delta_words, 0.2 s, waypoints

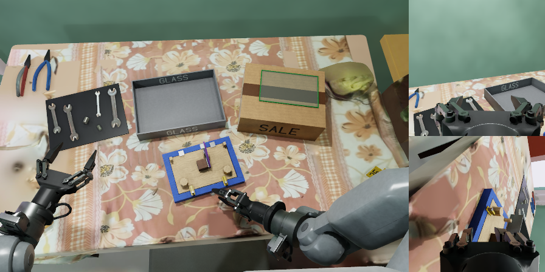R 39 861 203, -70 56 45, -46 -83 31, 42. L -312 715 284, 23 26 94, 97 1 -24, 89. Camera 916, 0 91 41, 100 0 0

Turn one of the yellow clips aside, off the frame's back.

R right 10 up 41 away 13 cw 1 close 1
